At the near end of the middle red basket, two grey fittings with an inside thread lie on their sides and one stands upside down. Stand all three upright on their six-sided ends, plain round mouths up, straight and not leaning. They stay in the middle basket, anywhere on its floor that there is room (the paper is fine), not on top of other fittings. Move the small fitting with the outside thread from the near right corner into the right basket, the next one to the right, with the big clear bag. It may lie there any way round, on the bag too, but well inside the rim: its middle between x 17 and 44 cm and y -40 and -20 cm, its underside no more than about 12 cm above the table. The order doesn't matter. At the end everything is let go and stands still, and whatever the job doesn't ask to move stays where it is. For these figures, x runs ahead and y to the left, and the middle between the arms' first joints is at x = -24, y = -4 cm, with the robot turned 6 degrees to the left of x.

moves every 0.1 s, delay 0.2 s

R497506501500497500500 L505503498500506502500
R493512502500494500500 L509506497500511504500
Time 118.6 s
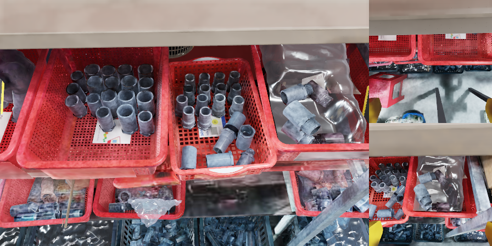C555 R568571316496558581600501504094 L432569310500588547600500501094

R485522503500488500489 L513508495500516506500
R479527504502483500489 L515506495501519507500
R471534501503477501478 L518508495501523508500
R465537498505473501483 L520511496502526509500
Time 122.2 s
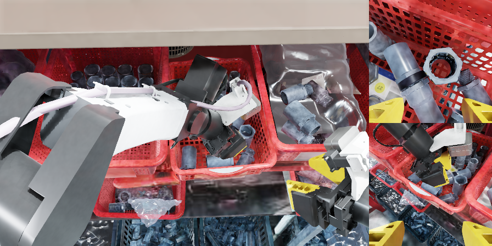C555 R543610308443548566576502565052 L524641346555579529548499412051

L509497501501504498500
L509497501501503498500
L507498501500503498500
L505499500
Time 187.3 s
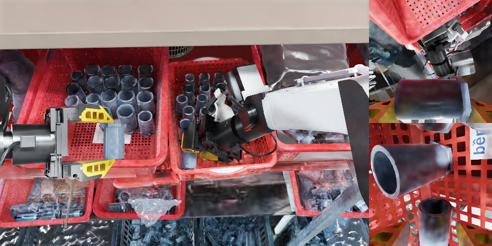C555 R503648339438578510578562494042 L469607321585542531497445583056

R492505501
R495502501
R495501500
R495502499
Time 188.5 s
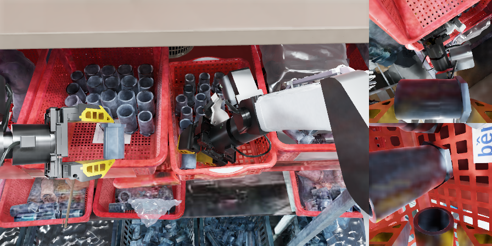C555 R501651340436577508576564490042 L469607321585542531497445583056

hold
R501501499
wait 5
R501501500499500500494
R501502500499500500494
R501501500500500500488
R500501499500500500488
R500500499499500500488
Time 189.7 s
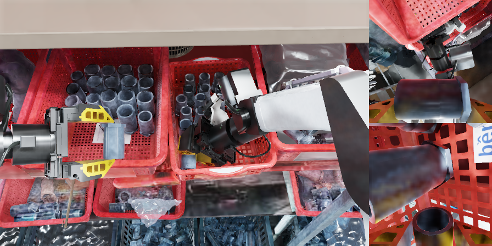C555 R501651340437577508576564490035 L469607321585542531497445583056

R501500499499500500494
R503493500501500500494
R505487499502499499494
R507478501509496497504
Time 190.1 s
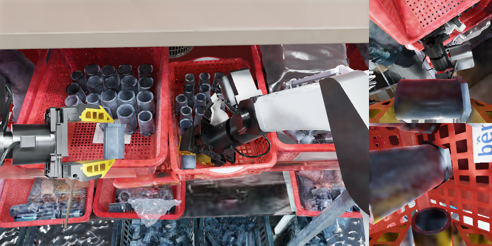C555 R501651340437577508576564490033 L469607321585542531497445583056

R508467505518494494500
R510461507527491490500
R510457507533489487500
R511461505535489482500
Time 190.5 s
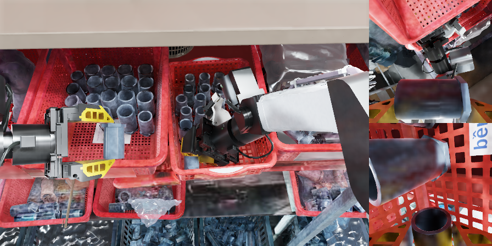C555 R503649339440579510580561496034 L469607321585542531497445583056

R513468501535490479500
R515475501532493477500
R516478502530496476500
R515481506527501478500
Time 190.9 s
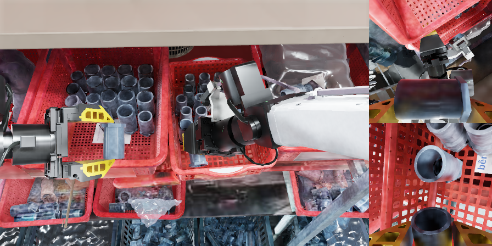C555 R504640339449581528586547521034 L469607321585542531497445583056

R513482508526504480500
R510484512525508483500
R509486513524511486500
R508486513523513490500
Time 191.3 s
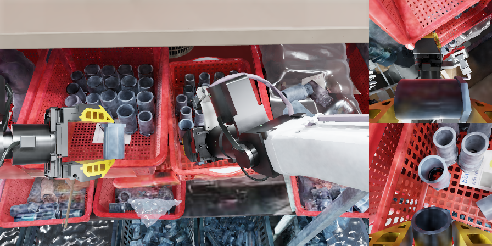C555 R506637339463580548592521534034 L469607321585542531497445583056

R508488511521513493500
R509492507518513496500
R509497504515512497500
R510501500512512498500
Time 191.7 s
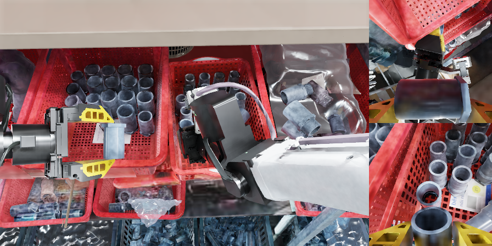C555 R504633344475564572596503529034 L469607321585542531497445583056

R509500498511511499500
R509499497511510500500
R509498496510510501500
R510499494509509501500
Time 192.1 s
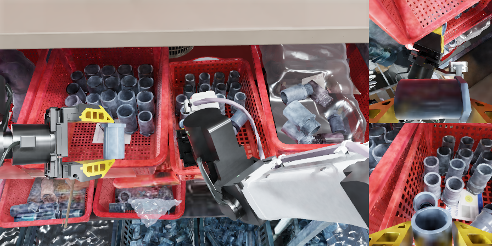C555 R504632344482552583598499522034 L469607321585542531497445583056

R509499492508508501500
R509499491507507501500
R509500490506507501500
R509500489505506501500
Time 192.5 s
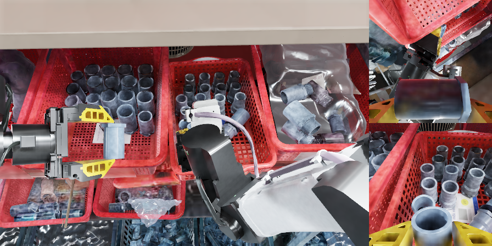C555 R505631343486543589599499516033 L469607321585542531497445583056

R509501488505506501500
R509500487504505501500
R508500486503505500500
R507499491502504500500
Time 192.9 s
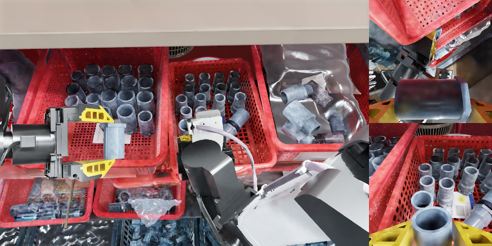C555 R505632340488538592599499514033 L469607321585542531497445583056

R506497496502504501500
R506496499502503502500
R505496499501503502500
R505497498
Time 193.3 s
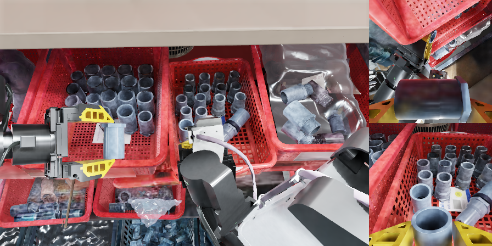C555 R506633337490537592599497512033 L469607321585542531497445583056

R505497498
R504497498
R502495500
R500495500
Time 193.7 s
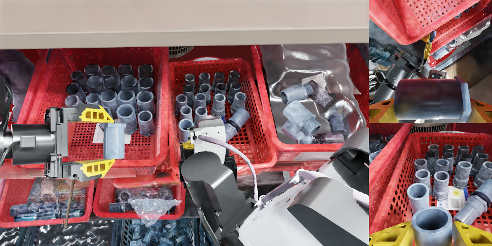C555 R507633336491537593599498510033 L469607321585542531497445583056

R499495500
R499495500
R499495501
R500497501
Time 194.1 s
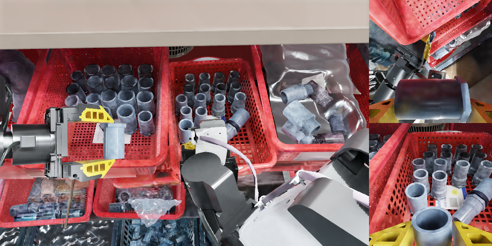C555 R508633336492536593600498509033 L469607321585542531497445583056

hold
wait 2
R500499499500499500507
R501499498
R501499497
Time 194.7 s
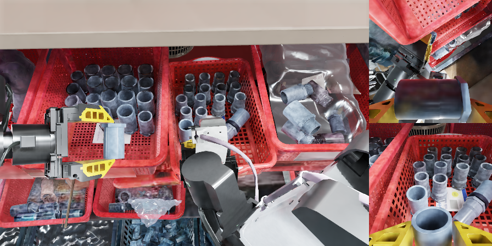C555 R507632336492536593600499509033 L469607321585542531497445583056

R500499496
R500498496498499499500
R499497495496499499500
R498495494493500500500
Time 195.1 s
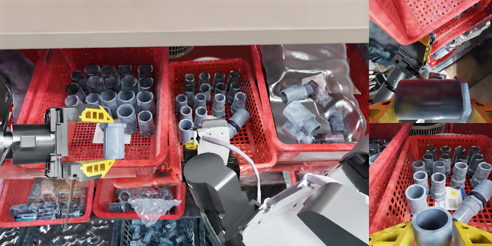C555 R508631335492536593600498509033 L469607321585542531497445583056

R497493494491500502500
R495493494489499502500
R493495494488499503500
R492497494487498503500
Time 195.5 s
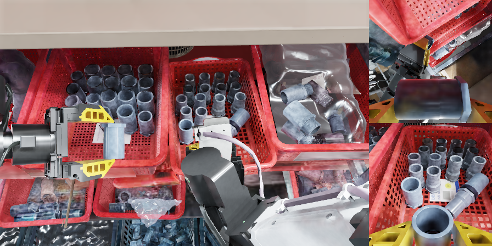C555 R510631333495544590600495508033 L469607321585542531497445583056

R493498493486498503500
R493498492486498503500
R493499492486498504500
R493500493485499504500
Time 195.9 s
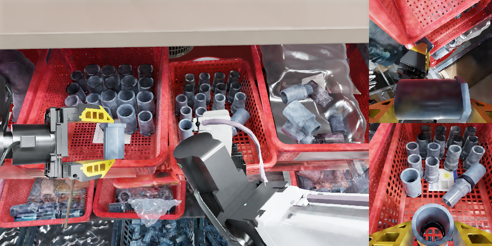C555 R510628331497557582600494508033 L469607321585542531497445583056

R493501492485498504500
R493502495489498504500
R493502497493498505500
R492503499495498504500
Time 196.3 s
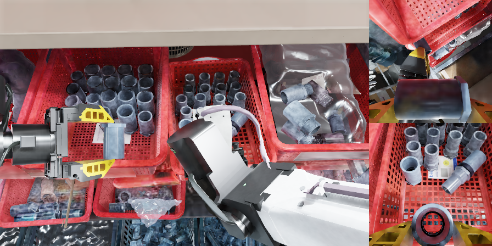C555 R511627328499568573600494507033 L469607321585542531497445583056

R492503499496498504500
R492503499496498504500
R492503499496497504500
R493503499497498503500
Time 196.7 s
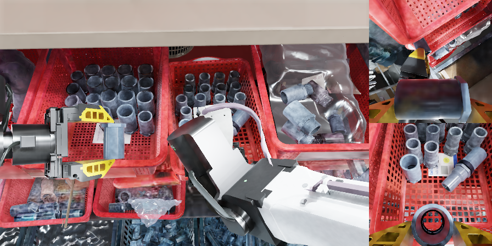C555 R511627328499569572600495507033 L469607321585542531497445583056

R495503500498498502500
R497503500
R499503500
R501502501
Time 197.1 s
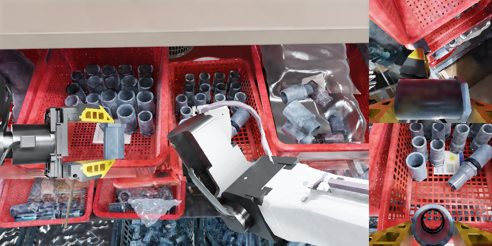C555 R509627328495571570600499509033 L469607321585542531497445583056

R502502501
R501502501
R501502501
R502502501
R502501501
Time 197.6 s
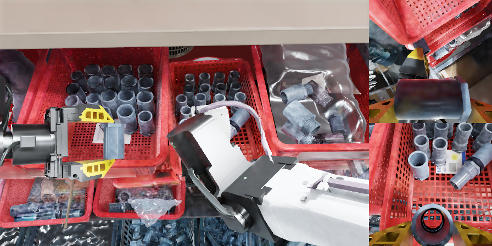C555 R508628327494571570600499510033 L469607321585542531497445583056

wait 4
R500500506
R500500513
R499503522496500498500
R500503531492500498500
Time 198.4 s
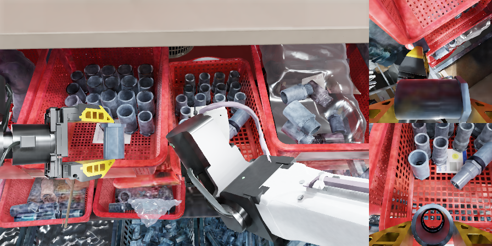C555 R508628328494572569600499510033 L469607321585542531497445583056

R501503536489500499500
R501506536488499501500
R500510529491499502500
R499514522494498502500
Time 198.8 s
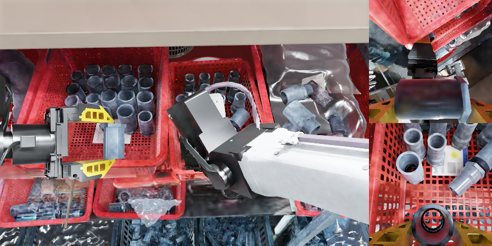C555 R509633336498581559600496509033 L469607321585542531497445583056

R498515512497498501500
R499515507
R499505507
R501500505
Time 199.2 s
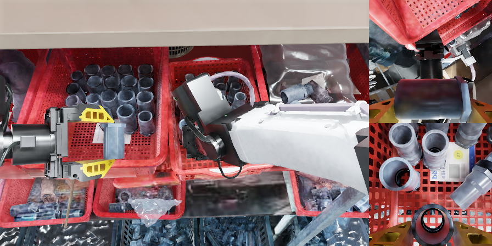C555 R510640341497586552600498509033 L469607321585542531497445583056

R502499503
R503498503
R503498503
R503499503
